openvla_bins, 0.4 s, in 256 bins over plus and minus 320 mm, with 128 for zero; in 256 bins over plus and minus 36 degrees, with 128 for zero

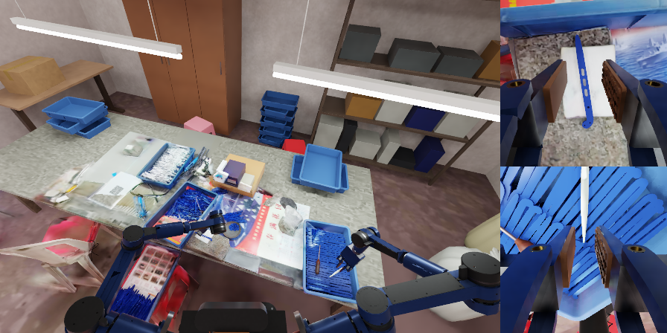R 479 536 1143, -15 75 65, 50 62 -60, 17. L -290 387 1300, -38 49 79, 51 -60 62, 31. Camera 1298, 3 -71 -71

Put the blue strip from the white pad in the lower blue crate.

128 128 128 128 128 128 56 128 131 131 128 128 128 59
